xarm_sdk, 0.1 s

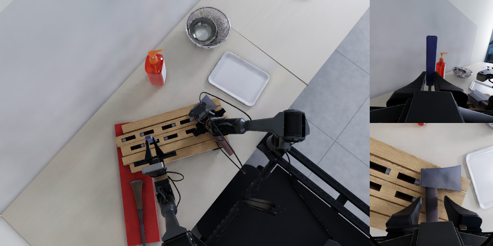R 298 -165 104, 31 -13 -94, -18 -98 8, 56. L 392 65 249, 82 -56 12, -56 -83 -1, 20. Camera 201 88 1340, 13 -15 -98, -76 -65 0
right.set_servo_cartesian([297.6, -165.1, 103.9, 175.2, -19.0, -9.1])
right.set_gripper_position(472)
left.set_servo_cartesian([392.1, 64.6, 249.5, -6.6, -83.2, 152.6])
left.set_gripper_position(169)

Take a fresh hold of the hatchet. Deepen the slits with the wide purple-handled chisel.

right.set_servo_cartesian([295.0, -165.2, 102.9, 174.9, -18.1, -9.2])
right.set_gripper_position(479)
left.set_servo_cartesian([392.3, 64.9, 249.5, -6.7, -83.1, 152.7])
left.set_gripper_position(0)
